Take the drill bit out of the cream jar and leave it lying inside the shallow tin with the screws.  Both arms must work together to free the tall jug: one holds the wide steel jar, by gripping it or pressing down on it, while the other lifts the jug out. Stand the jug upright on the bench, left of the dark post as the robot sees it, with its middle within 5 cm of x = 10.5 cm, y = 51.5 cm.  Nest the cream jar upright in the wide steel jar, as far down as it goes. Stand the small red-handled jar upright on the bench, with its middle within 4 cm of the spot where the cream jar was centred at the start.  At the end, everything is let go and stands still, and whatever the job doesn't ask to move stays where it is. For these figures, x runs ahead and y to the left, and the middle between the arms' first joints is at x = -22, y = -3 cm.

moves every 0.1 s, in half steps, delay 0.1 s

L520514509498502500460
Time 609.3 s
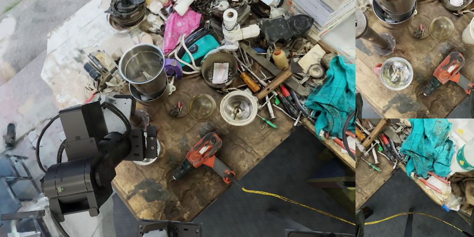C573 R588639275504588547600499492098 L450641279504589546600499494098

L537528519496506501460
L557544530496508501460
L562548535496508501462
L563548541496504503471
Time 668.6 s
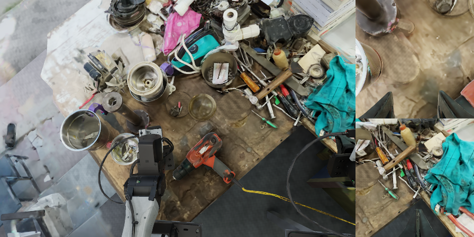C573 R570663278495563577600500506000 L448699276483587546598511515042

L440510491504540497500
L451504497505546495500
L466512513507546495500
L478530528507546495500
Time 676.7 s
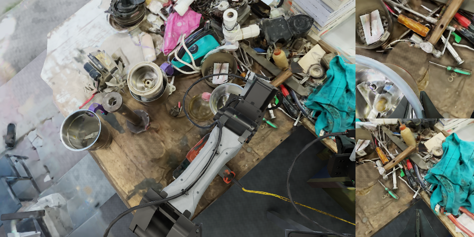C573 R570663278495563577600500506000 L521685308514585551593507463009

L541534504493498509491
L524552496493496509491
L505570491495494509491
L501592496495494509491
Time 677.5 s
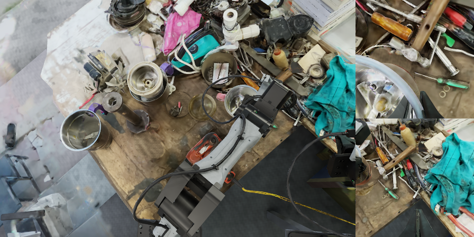C573 R570663278495563577600500506000 L531704311514587548591508460009

L489564492501494504491
L488556490501494504491
L486550486499494506491
L483548484497494509491
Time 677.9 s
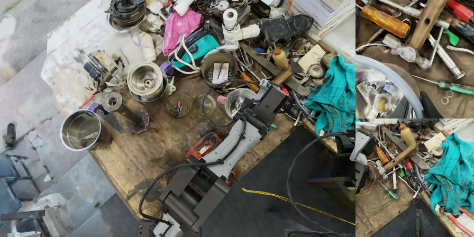C573 R570663278495563577600500506000 L532709312515586549591507460009

L481546483495494509491
L481544479495494509491
L478546477495494509491
L476546475493494509491
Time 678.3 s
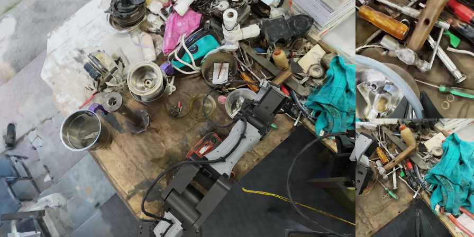C573 R570663278495563577600500506000 L532711312516585550591507460009

L478548477493494509491
L478548477493494509491
L478544477493494509491
L478540475493494509491
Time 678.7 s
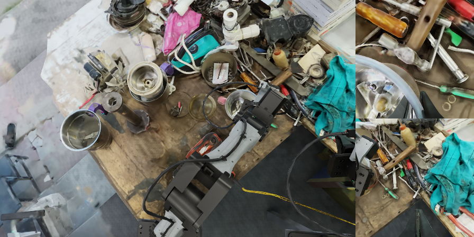C573 R570663278495563577600500506000 L532713312516585550591507460009

L478534477493494509526
L478534477493494509526
L478534475493494509521
L475538469490494512500
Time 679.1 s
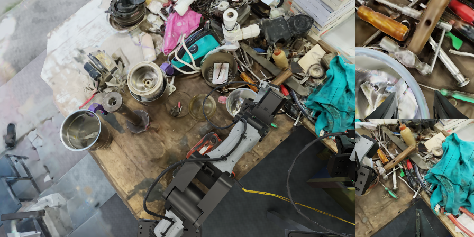C573 R570663278495563577600500506000 L533713313516584552592507460034

L475540467488496512500
L481532471489496508500
L483498468491498507500
L484464462491498505500
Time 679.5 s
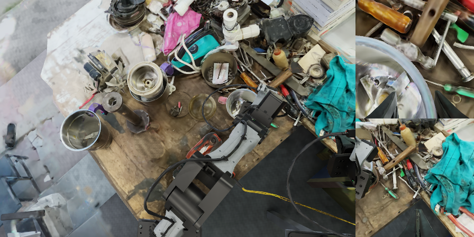C573 R570663278495563577600500506000 L531716311513585551592509462034

L482414452493498505500
L483366444
L485332444
L485322446
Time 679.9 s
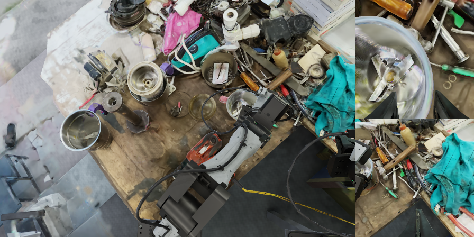C573 R570663278495563577600500506000 L529707305510587548592511462035

L485336454
L481356456
L481404467
L482440476
